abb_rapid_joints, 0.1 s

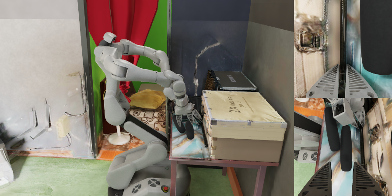R joints 10 -78 -109 -109 22 -18 54, 265 -257 112, 18 34 -92, 98 3 21, 68. L joints 5 6 113 -85 -66 65 32, 380 -36 25, 71 0 -70, -70 0 -71, 19. Base. Camera 178 -1789 840, -10 93 -34, 99 11 0
T_ROB_R: MoveAbsJ [10.3,-78.0,-109.3,-108.9,22.1,-17.8,54.5], vmax, fine, tool0;
T_ROB_R: g_MoveTo 67.6;
T_ROB_L: MoveAbsJ [4.6,5.8,112.9,-85.4,-65.7,64.8,31.7], vmax, fine, tool0;
T_ROB_L: g_MoveTo 18.8;
Set_base [0.0,0.0,0.0];

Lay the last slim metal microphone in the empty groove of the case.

T_ROB_R: g_MoveTo 70.0;
T_ROB_L: MoveAbsJ [4.5,5.6,113.0,-85.1,-65.7,64.5,31.6], vmax, fine, tool0;
T_ROB_L: g_MoveTo 19.3;
